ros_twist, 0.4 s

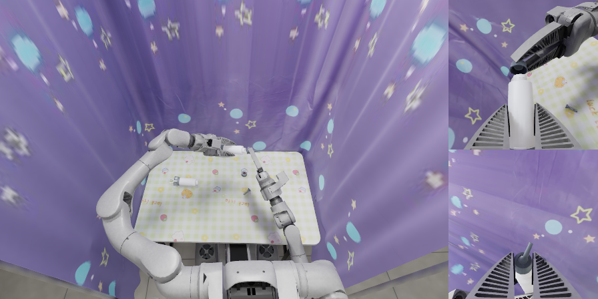R 574 -74 356, 87 38 32, 40 -17 -90, 30. L 605 15 338, 25 -76 -60, -82 16 -54, 44. Camera -117 48 1255, 62 1 -78, -2 -100 -3

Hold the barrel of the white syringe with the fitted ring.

right_twist: {linear: {x: 0.001, y: 0.011, z: -0.013}, angular: {x: 0.03, y: 0.00, z: 0.00}}
right_gripper: {position: 0.000}
left_twist: {linear: {x: 0.000, y: 0.000, z: 0.001}, angular: {x: 0.00, y: 0.00, z: 0.00}}
left_gripper: {position: 0.000}
